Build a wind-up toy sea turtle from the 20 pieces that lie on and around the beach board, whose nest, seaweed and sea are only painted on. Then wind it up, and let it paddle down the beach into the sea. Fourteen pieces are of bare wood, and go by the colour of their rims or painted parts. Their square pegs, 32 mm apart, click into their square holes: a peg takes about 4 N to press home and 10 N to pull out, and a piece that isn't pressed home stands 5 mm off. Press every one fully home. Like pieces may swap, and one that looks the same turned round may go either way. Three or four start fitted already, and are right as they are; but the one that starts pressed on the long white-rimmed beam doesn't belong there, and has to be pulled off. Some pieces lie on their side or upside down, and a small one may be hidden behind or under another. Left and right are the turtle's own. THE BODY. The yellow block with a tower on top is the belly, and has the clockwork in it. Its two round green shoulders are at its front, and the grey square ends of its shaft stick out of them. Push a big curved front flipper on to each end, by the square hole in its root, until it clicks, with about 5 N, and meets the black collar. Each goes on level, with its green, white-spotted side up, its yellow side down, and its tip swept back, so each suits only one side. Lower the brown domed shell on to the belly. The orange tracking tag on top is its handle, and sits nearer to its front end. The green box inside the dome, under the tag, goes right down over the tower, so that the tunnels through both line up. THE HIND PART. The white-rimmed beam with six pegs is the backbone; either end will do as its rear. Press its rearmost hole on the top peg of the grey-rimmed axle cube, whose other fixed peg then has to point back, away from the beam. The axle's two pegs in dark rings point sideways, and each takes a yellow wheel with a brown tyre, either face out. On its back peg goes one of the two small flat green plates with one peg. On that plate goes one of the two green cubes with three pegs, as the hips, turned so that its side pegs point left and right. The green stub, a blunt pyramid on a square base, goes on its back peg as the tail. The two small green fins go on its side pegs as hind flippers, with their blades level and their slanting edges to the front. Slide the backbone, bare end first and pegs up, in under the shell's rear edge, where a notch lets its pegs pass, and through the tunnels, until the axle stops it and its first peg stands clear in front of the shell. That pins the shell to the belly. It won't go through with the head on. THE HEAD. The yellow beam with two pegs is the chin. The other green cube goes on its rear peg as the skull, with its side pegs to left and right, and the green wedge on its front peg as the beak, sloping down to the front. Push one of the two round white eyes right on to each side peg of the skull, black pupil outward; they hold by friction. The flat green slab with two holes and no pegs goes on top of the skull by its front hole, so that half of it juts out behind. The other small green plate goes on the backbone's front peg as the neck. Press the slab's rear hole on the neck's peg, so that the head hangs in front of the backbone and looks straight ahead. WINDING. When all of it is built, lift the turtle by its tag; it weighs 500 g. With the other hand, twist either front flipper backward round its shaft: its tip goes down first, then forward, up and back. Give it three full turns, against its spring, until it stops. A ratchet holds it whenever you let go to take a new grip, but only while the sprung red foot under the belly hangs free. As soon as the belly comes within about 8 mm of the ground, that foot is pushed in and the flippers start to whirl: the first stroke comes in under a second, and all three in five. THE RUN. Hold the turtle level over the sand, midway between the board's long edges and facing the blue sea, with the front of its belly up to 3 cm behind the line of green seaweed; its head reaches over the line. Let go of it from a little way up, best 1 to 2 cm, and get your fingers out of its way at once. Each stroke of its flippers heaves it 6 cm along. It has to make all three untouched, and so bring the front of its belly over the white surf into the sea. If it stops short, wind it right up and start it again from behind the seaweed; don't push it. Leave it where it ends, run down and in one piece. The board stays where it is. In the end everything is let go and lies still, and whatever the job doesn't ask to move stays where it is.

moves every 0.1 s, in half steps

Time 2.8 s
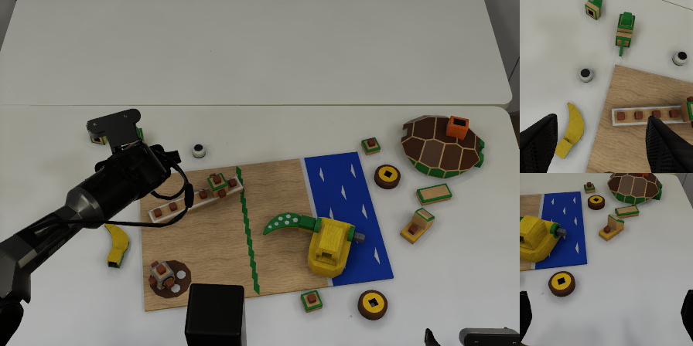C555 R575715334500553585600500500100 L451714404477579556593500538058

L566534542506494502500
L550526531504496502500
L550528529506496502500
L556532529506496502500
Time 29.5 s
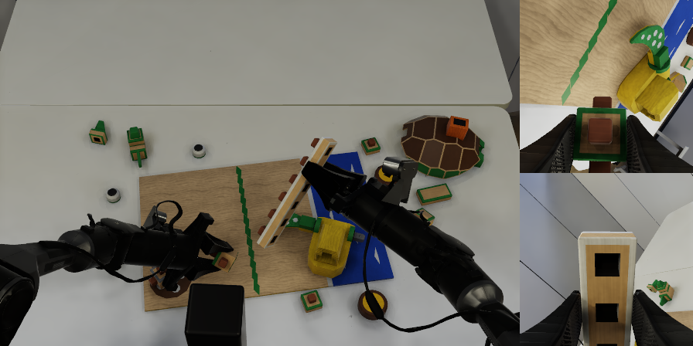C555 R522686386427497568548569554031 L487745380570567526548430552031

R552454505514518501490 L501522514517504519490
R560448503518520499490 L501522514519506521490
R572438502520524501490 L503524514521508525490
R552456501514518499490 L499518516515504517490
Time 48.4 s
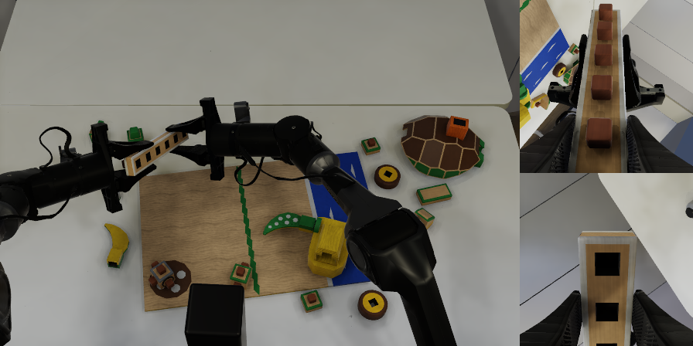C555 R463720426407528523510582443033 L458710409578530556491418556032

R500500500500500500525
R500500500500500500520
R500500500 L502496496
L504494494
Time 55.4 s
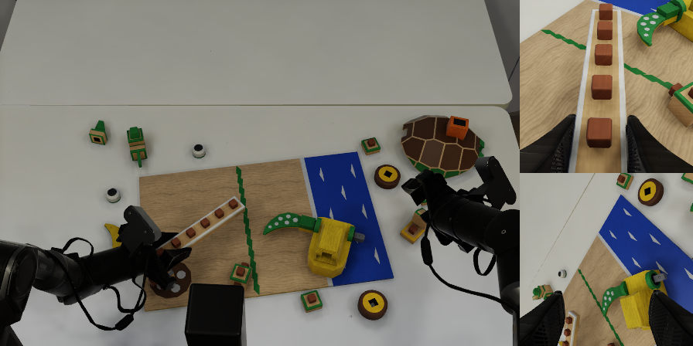C555 R564709387469565570554572457054 L468751389567551554563499422031

L495518484502508500490
L497516486
L498514492500502498490
L496514494500498498490
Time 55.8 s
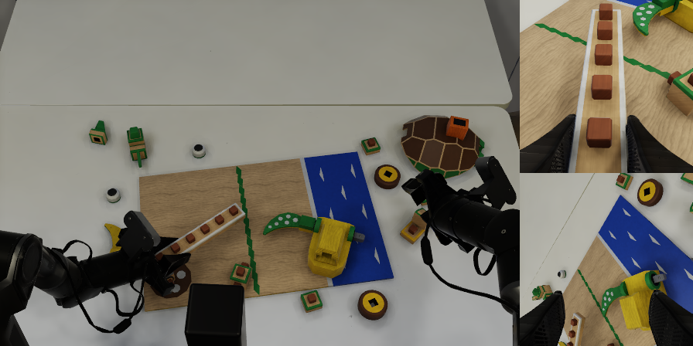C555 R564709387469565570554572457054 L468754388568551552561500421031

L496510496
L496504496
L496500494
L498500494
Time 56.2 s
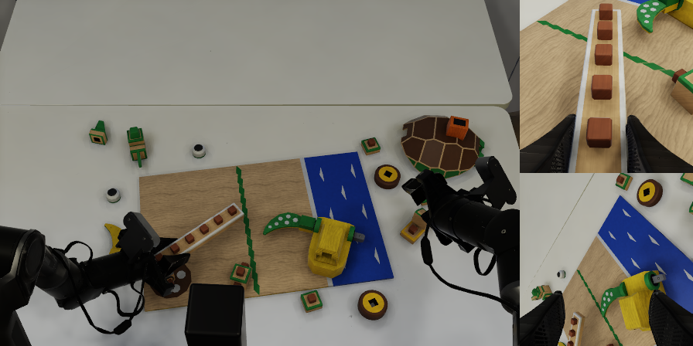C555 R564709387469565570555572457054 L467755389567551553562500422031

L498500492
L500498494
L500496496500502498490
L500496496
L500496496
L500496496
L500496496
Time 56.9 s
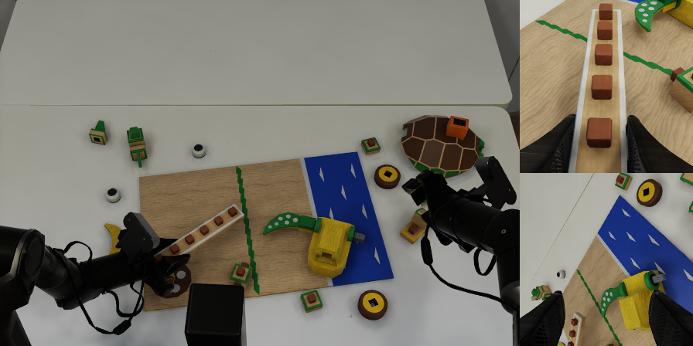C555 R564709387469565570555572457054 L467755388568551553561500421031

L500496498
L500496498
L500496498
L500496498
L500496498
L500496498
L500496498
L500496498
L500498498
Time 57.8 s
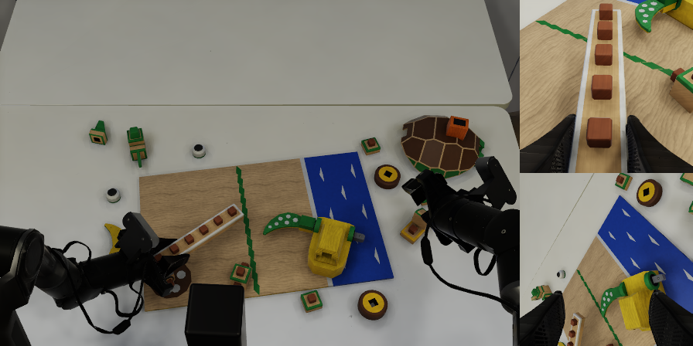C555 R564709387469565570555572457054 L467755388568551553561500421031

hold
L500484494
L499472490
L499478490
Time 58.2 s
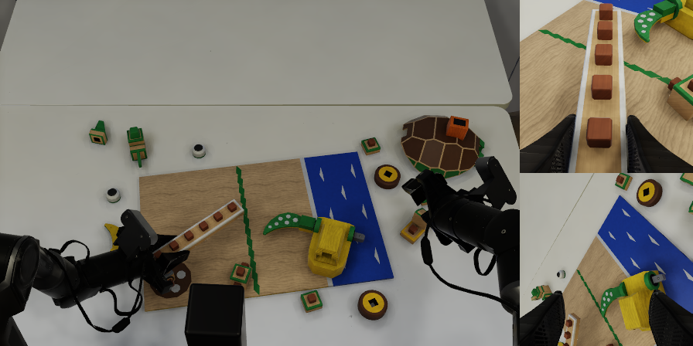C555 R564709387469565570555572457054 L467751388569549553561500421031

L498494492
L496504494
L496506496
L498506496
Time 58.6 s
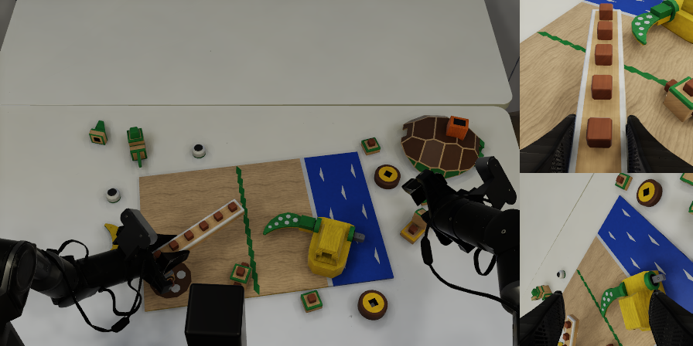C555 R564709387469565570555572457054 L467751388569549553561500421031

L498504496
L498504496
L496506496
L496504498
L496504496
L496504496
L498504496
L498504496
L498504496
L496504498
L496504496
L496504496
L498510500501498512490
L500514502503496524490
L500520504506496530490
L500522504506496532490
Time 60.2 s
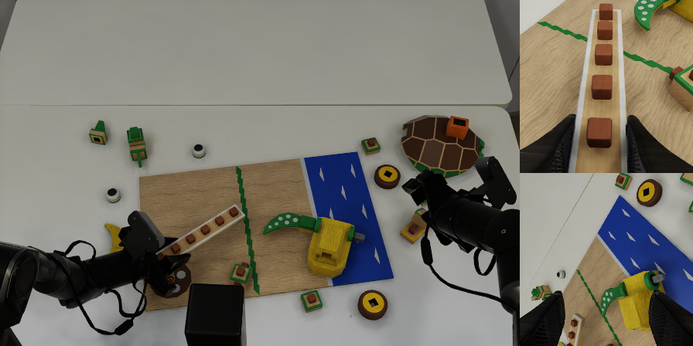C555 R564709387469565570555572457054 L468753387563556554561507421031

L500526500503498522490
L500530494499500512490
L498522496
L498518494
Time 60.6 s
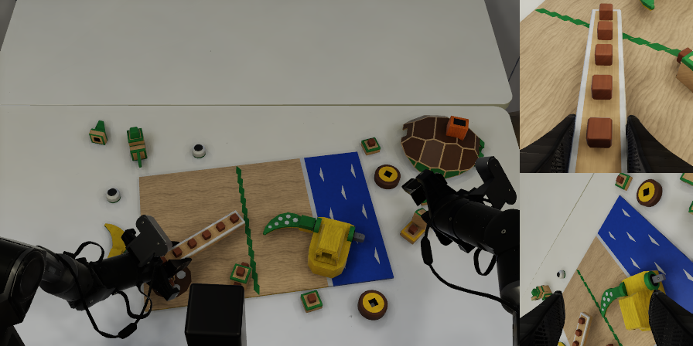C555 R564709387469565570555572457054 L468757387559560554561512421031

L500512496
L498512496
L498512496
L496512496
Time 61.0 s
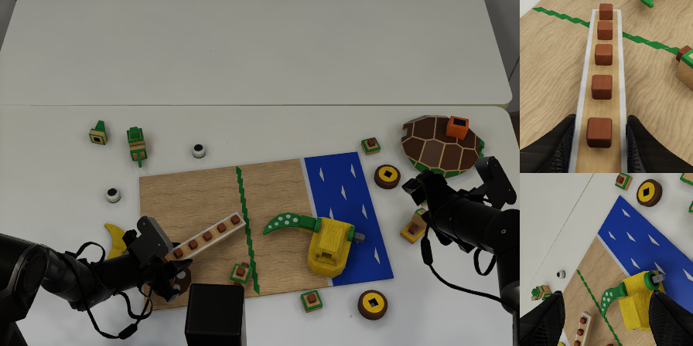C555 R564709387469565570555572457054 L468758387559560554560512421031

L496512494
L494512492
L494510492
L490510493
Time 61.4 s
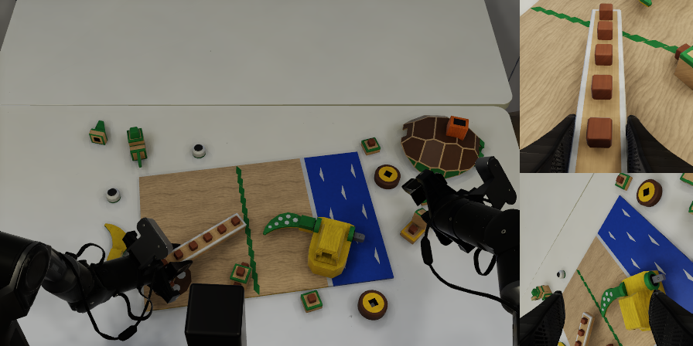C555 R564709387469565570555572457054 L468758387559559554560512421031

L488510495
L486512495
L488512493
L492510492496502492490
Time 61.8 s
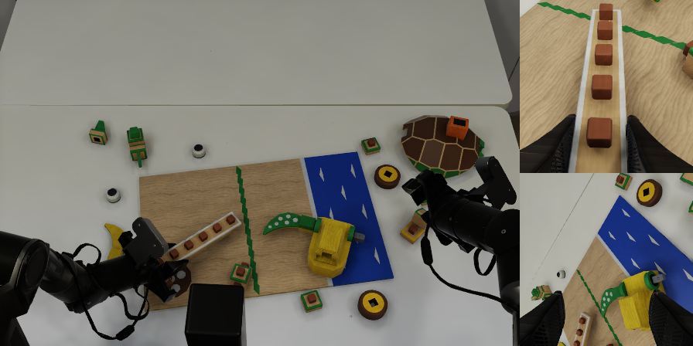C555 R564709387469565570555572457054 L466759388559559555562512422031

L495508490495502482490
L501504490495502474490
L503502490494502470490
L506498494495502480490
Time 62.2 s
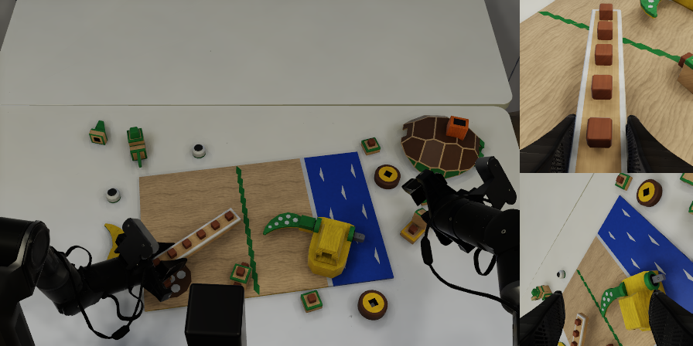C555 R564709387469565570555572457054 L466758388567551554562503422031

L506496498498502492490
L504500496
hold
hold
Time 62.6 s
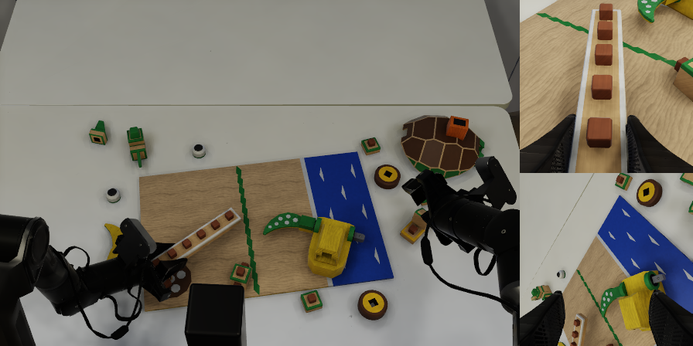C555 R564709387469565570555572457054 L466758388568550554562500421031

hold
L502502498
L500502500
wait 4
L496514496498498502490
L494526492494498502490
L491534488492498504490
L491542484490498505490
L489536485492498504490
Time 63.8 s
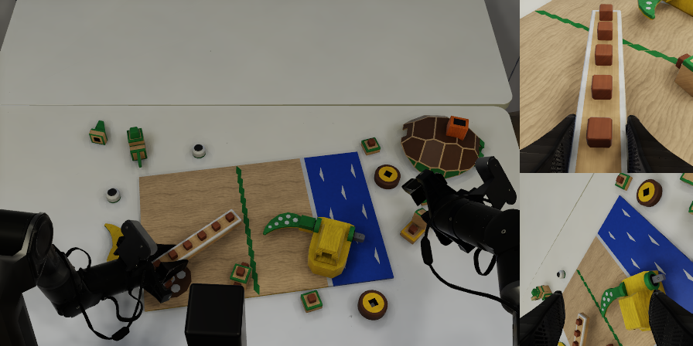C555 R564709387469565570555572457054 L466759388568549554562500421031

L489528487496498502490
L493528488490500509490
L495526488487502515490
L497520490491502511490
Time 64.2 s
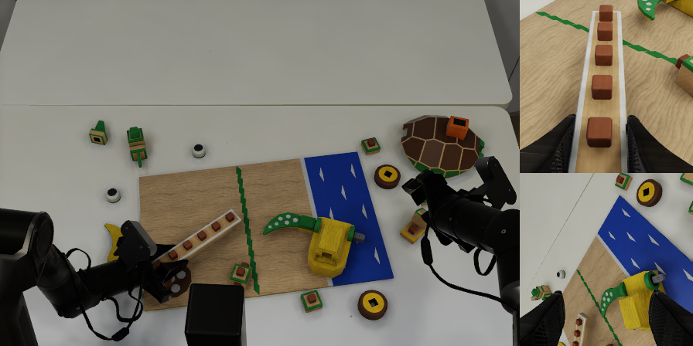C555 R564709387469565570555572457054 L466759388568550554562500422031

L498510492496502502490
L500500498502500500490
L502488506506500498490
L502490504
L502492504
L500496500502500498490
L498502498500500500490
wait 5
L504500500494500508490
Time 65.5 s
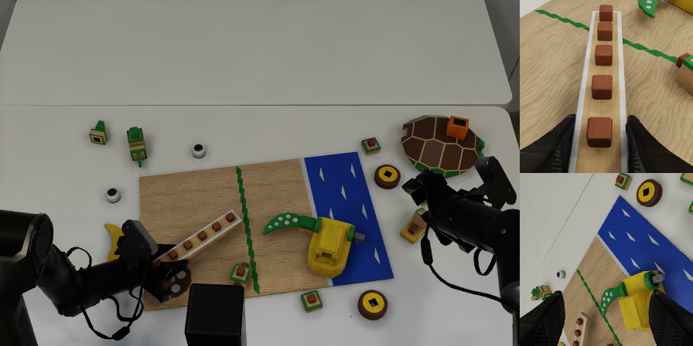C555 R564709387469565570555572457054 L466759388568551553562501421031

L508502504489502517490
L508504506483500521490
L509504510481498523490
L504504506487498517525
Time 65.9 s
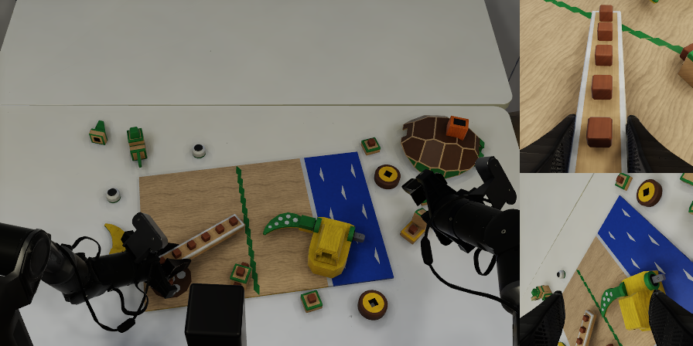C555 R564709387469565570555572457054 L467760388562562549561501421033

L500502504492498508525
L500498502498498502520
hold
hold
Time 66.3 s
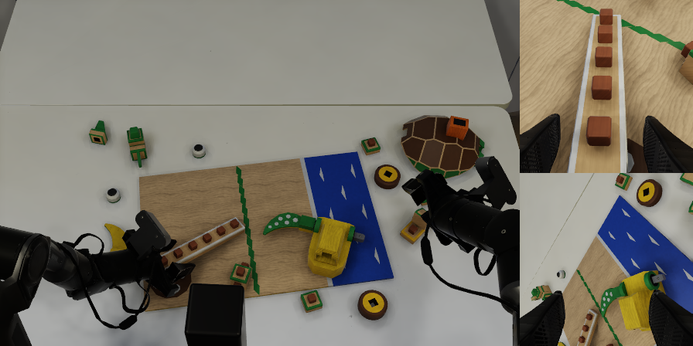C555 R564709387469565570555572457054 L467760388560564548561501421055

hold
hold
hold
hold
L498502502
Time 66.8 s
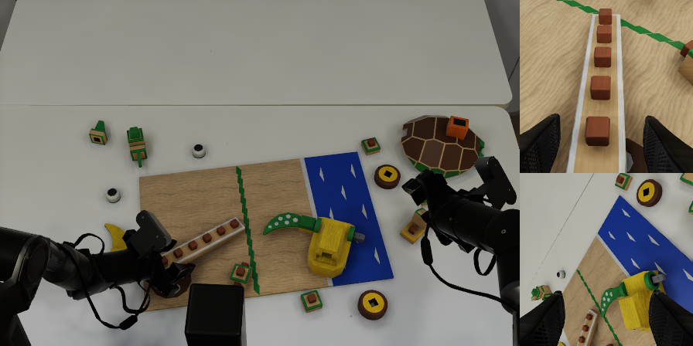C555 R564709387469565570555572457054 L467760388560564547561501421055

L498504500498498500500
L500504498
L500504498
hold
